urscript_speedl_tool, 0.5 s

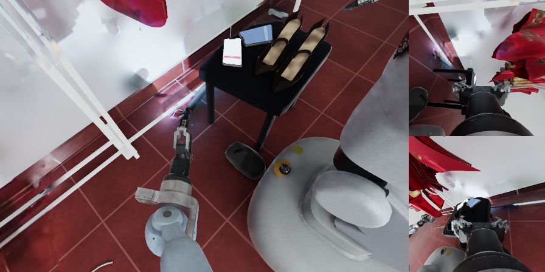R 501 509 811, -87 49 7, 37 56 74, 104. L -67 535 335, 11 11 99, 1 -99 11, 104. Camera 1040, -4 88 48, 100 4 0

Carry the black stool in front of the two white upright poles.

speedl(in_tool([-0.012, 0.018, 0.011, 0.04, 0.01, 0.13]), a=5) # right
rq_move(0) # right
speedl(in_tool([-0.014, -0.020, 0.044, -0.04, 0.02, -0.08]), a=5) # left
rq_move(0) # left
